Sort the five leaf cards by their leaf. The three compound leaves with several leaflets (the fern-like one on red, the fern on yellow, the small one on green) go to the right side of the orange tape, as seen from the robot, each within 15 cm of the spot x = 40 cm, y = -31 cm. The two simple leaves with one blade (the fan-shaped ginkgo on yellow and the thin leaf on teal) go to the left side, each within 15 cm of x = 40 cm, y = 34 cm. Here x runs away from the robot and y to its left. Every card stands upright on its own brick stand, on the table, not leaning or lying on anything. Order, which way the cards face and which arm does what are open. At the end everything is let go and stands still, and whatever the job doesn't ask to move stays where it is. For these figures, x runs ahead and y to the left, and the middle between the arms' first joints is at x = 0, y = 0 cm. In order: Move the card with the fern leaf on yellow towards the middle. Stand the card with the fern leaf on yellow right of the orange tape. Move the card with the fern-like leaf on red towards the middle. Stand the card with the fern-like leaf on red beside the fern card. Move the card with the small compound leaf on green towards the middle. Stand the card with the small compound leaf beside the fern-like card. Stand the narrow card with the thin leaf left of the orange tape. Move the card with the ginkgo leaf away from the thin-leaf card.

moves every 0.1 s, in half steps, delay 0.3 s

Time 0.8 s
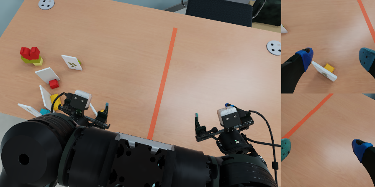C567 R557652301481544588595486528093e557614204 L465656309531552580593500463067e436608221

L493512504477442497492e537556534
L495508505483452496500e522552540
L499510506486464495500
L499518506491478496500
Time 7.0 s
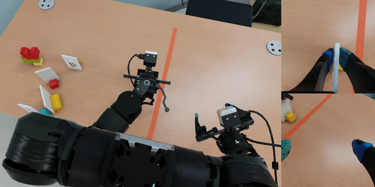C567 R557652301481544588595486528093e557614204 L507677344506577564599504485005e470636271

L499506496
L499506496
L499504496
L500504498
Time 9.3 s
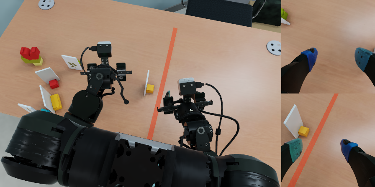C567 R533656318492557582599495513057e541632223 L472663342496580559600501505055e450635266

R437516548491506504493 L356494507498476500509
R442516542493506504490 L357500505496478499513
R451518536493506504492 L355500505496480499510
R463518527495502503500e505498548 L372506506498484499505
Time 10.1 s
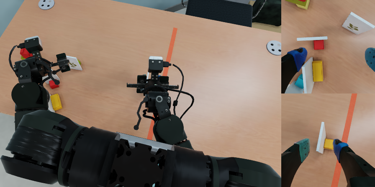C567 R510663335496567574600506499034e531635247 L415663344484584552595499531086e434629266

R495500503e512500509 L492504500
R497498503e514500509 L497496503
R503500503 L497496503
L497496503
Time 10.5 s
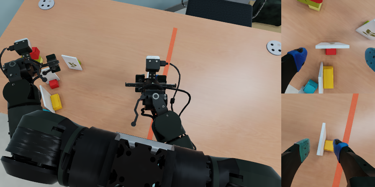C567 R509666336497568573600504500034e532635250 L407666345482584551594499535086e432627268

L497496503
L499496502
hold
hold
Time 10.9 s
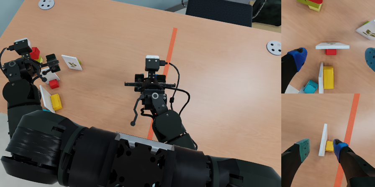C567 R509665337497568573600505500034e533635251 L407666345482584551594499534086e432627269

hold
R497516505 L495516503
R496534511500498502500 L489532507500496500500
R497554515 L491554506
R498560519e510496526 L496564509
R499548515e515496527 L503558503
R502532510 L504544501
R501516506500498498466 L504522501498502500460
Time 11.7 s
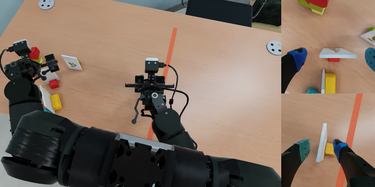C567 R508673339495567574600506500034e534635253 L404671348480583553593499537086e433627271

R498506500500498500466 L504512499498502500460
R496498501502500500481 L505508497498502500460
R496498501500500500495 L505508497496502501460
R494500499 L505508497496502501460
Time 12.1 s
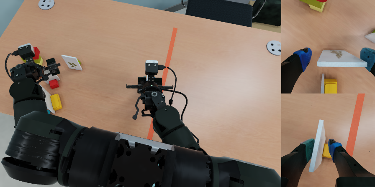C567 R509679341496568574600505500012e535634256 L403677348481583552593499537064e434628273

R494500499 L505506495498500500460
R502486500 L511494493
R512474497 L519478495
R534460496 L534462496500506500490
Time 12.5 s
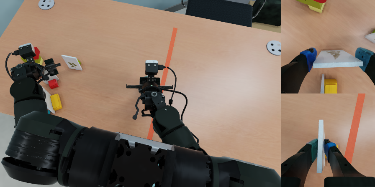C567 R509679341496567574600505501005e535634256 L404677349480583552593499536057e434628273

R553456491502504500496e553500491 L544450496502508501490
R552468492e547500491 L546462493502508500490
R536478496500502498496 L538476495502506500490
R518488498 L518488496
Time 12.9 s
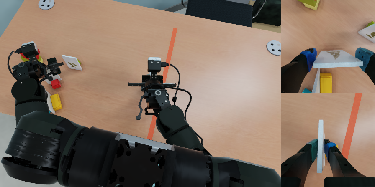C567 R512673341496568574600505500005e538634255 L409673347482584551594499534057e435628271

R510494500 L506494499
R506498501
R504500499
R504500499
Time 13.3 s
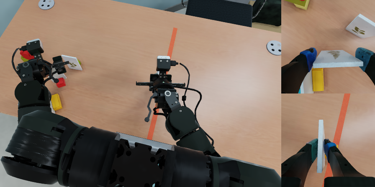C567 R518670339498568574600504499005e544634254 L415669347484584552595499531057e436629268

R504500501
R504500501
hold
hold
hold
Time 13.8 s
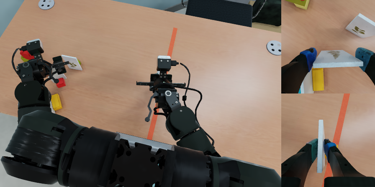C567 R518670339498568574600505499005e544634254 L415669347484584552595499531057e436629268

hold
R520494497502502501495 L514496499500502500490
R537490493502504501495 L528492496500506500490
R575490486500510500495 L557490491500512500490
R598492479498512500495 L577490486500516502490
R624496479500516498495 L601494482502522500490
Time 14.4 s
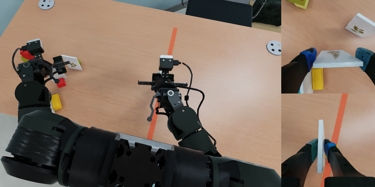C567 R521669340498567574600505498005e546634253 L416668346484584552595499531057e436630267

R630500477500516498495 L608496481500526500490
R632504475500516498495 L614502479500528500490
R632504477502518500495 L613502482502528500490
R634506477500518500495e526488469 L615504481500528498490
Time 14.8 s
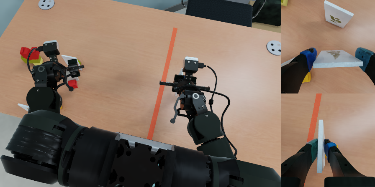C567 R542667336505568573599505489005e555633247 L432667343490584554598499519057e439632263

R634508475500518498495e524488478 L612504480500526500490
R635512472498520499495 L615506481502526500490
R635514472498518499495 L617508481501526498490
R638516474500518498495 L611514482500524498490
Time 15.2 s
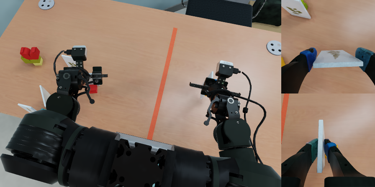C567 R568667332513567573597506478005e563630241 L454668339500584555600500501057e444634260

R638518476500518498495 L607516485501522498490
R623526479500516500495 L584524488502516500490
R608532481500512500495 L563532489500512500490
R565540487498508500495 L532532497498506500490
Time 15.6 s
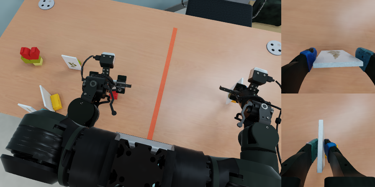C567 R595669327521567571594505467005e569626240 L476671334509584553599499484057e450635259

R535540492498506500495 L516530500e494500510
R508536498 L505524503e486498511
R496532499 L499520502
R492518500498500500529 L495516497499502502530
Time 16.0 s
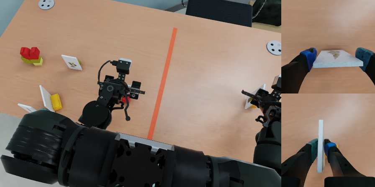C567 R614674324528567569591505459005e572623245 L487676332514584552597498477057e454636259

R492510502500500500529 L497512495499502502530
R492506502500498500520 L497510495497500503524
R494506501 L500506498498500500506
R494506499 L500504500
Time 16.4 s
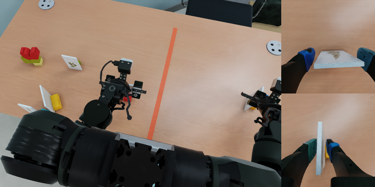C567 R615678324527567569591505459021e572623248 L488678334514583554597498477071e453636261

R496506499
R494506499
R496504501
hold
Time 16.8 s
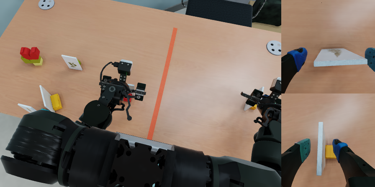C567 R615678324528567569591505459032e572624248 L487679333513584553597499477085e453636260

hold
hold
hold
R499480494 L500490500
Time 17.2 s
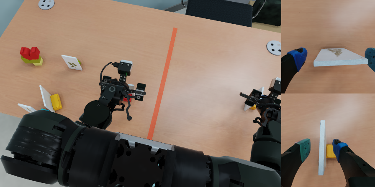C567 R614679324527567569591505459032e572624247 L487679333513584553597499477085e453636261

R495460489500498500500 L500480500
R495424479500488498500 L502460501
R495400468499478496500 L502444501
R475392473499470496500 L501438506
R453400476497466497500 L500440508506500501500
R423422485497462497500 L488452511506500501500
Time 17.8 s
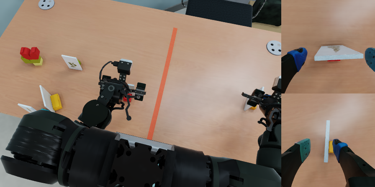C567 R612673322524568569593506463032e573623242 L487677332513585551597498477085e453636261

R406440491497460495500 L478460513506500499500
R383468501497454497500 L456470523
R374486507497450497500 L441472530506496499500e460488514
R367502511497448495500 L423478539508494500500e451484511
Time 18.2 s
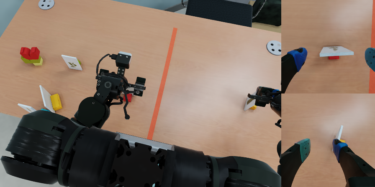C567 R601652318507569572599503487032e579615231 L486666333514584552597499476085e451636263

R368510515497446495500 L417480542508498500500
R369510519497446497500 L411486542506496501500
R371512518497448497500 L409494540504494501500
R371510518499448496500 L410498538504496501500
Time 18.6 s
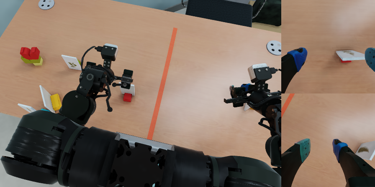C567 R576651319485571569598501521032e579615231 L475661339515582555597498477085e443633265

R371510518501446496500 L410500536504496501500
R371510518501446496500 L408502536504494501500
R373512518499450494500 L410502538504494501500
R373512518501452494500 L411506540
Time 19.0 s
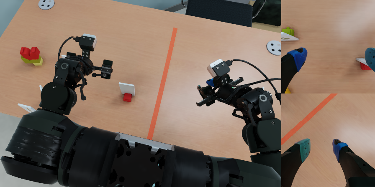C567 R550654323463573558583499555032e576620240 L458659347515579559597499477085e436630267

R371512518501452496500 L413506541504496499500
R371518518501454496500e459496588 L421512539504496499500
R373520520501458494500e456488591 L430518535504496499500
R389526518501464494500 L449522528
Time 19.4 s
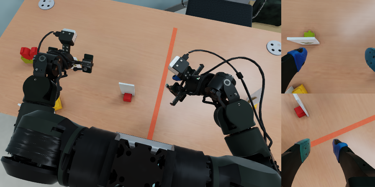C567 R526656326448574544562496579032e569625253 L443661353514579560598500478085e432627269

R399526516501470496500 L462526521
R435530511499484496500 L483526514
R461528507500494498500e483484531 L490522509
R491520504e505484519 L499510504
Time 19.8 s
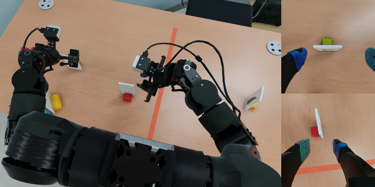C567 R498661330439575526533494594032e558624270 L429665361513576563598499481085e430624275

R505508503 L500504502
R507500504
R505500503
R504502501
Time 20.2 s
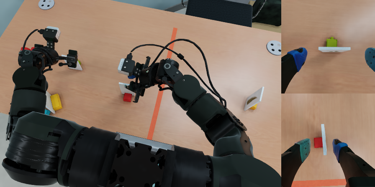C567 R489665330438576522526493596032e553622276 L427668362513577563598499481085e430623278

R504500501
R504500501
hold
hold
hold
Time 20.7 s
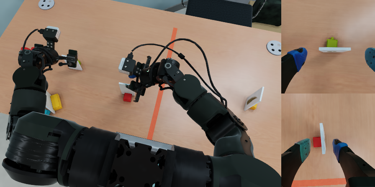C567 R490665331439576522527494596032e553622276 L427668362512577563598500481085e430623278

R495516503500498500500 L503518503
R489532505 L504538507
R484550504 L506560509
R480556501e476492520 L505568511
R485550497e482490519 L504554509
R494536501 L503538505
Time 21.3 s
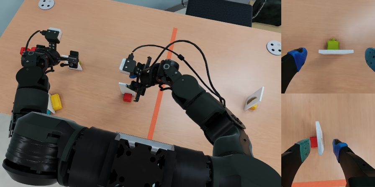C567 R489669332439576524528493596032e552622277 L427672364512576564598501481085e432624280

R495514503500498500467 L501518504500500500460
R494504501500498500467 L502508500500500500460
R496500501500498500482 L502502500500500500460
R495500497 L502502500498500500460
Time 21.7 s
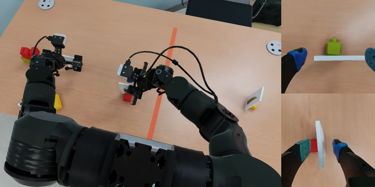C567 R487677332439576522527494596025e549621279 L427681366512576563598500481078e435623285

R495500497 L502502500498500500460
R493498497 L502500500500500498460
R501486498 L507488494
R512474497 L512476491
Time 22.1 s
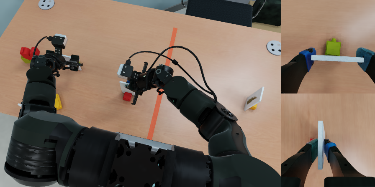C567 R487678333439576522527494596005e548621280 L427682366512576563598501481059e436623286

R535460500500508500495 L527460483
R556452503502518500495 L538452477
R552464502502518501495 L540462478
R536480496500514502495 L535476482504504499490
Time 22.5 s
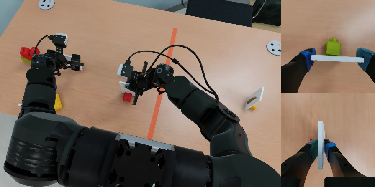C567 R488675332439576521526495596005e550621279 L429679365512577562598500480059e435624283

R517494494499508502495 L518488490
R507498496e512494499 L505494497
Re507494503 L500496500
hold
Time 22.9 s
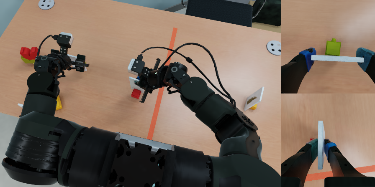C567 R497669332441576528536493593005e559620275 L436673361513577563598501479059e434627276

hold
L499496502
hold
hold
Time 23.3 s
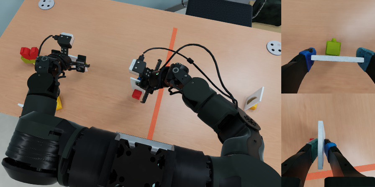C567 R498669332441576528537494593005e560620275 L437673360513576563598501479059e434627275

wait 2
R516496500500508500495 L509496494
R535492500500514500495 L518492488
R573492495500528498495 L537490475500502500490
R599492493498542499495 L551490465500504500490
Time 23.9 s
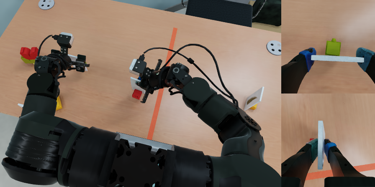C567 R498669332441576528537494593005e560620275 L437673360513576563598500479059e434627275

R615498491498550499495 L569492455500508500490
R615500489500552500495 L580494448500508500490
R614504487498554500495 L588500444500508500490
R612506488498556500495 L591504442500508500490
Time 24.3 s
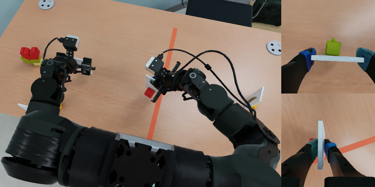C567 R514666332450576542559493581005e569619267 L444671355514576563598500478059e435629269

R609506491500556500495 L589506442500508500490
R610506488498556500495 L589508442500510498490
R613506490498556500495 L587512442500508498490
R613506492500556500495e503502460 L587514440500508500490
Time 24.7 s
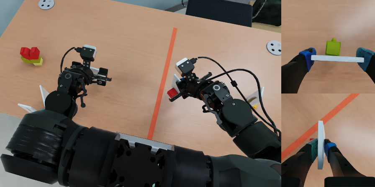C567 R538667331471576558586493551005e577617254 L460671344516576563597500475059e439632261

R615508489500556500495e498506466 L578518449500508500490
R618512487498556500495 L569522455500506498490
R626516487498554500495 L548526468
R629516488498552500495 L535532475
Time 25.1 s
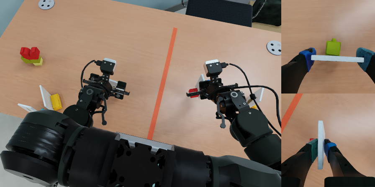C567 R561667330496575566599494514005e580616247 L477674333519577561596500471059e444633254

R620526488498546499495 L513534487
R608534489498542499495 L506532490
R568540492498528500495 L501524496
R533540498500516502495 L503518495
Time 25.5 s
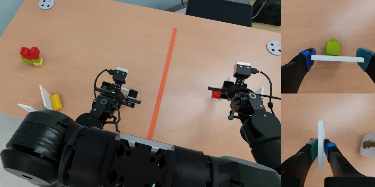C567 R585669328519576563597494477005e579616244 L485678328520576562595499469059e448634251

R510534500499508502495 L505510497
R502526500 L505506497
R499514502500500500529 L505506495498504500530
R496508501500498500529 L505506495498504500530
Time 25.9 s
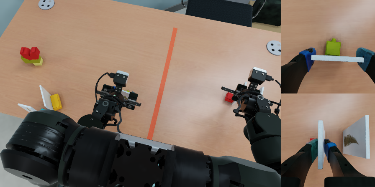C567 R598675326531576558592493460005e578618246 L485682328519576562595500470059e449634251

R496504499500498500520 L503506495498502500524
R496504499 L501502498500502500506
R498504499
R498504499
